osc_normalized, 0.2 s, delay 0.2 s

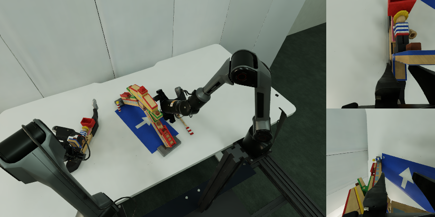R 359 -57 88, 76 24 -61, -60 -12 -79, 73. L 323 353 54, 33 -27 -90, -63 -77 0, 50. Camera -179 207 804, 55 -30 -78, -48 -88 0

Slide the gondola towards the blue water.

[0.000, 0.000, 0.000, 0.000, 0.000, 0.000, -0.48, -0.024, 0.023, 0.178, 0.000, 0.007, -0.004, 0.01]
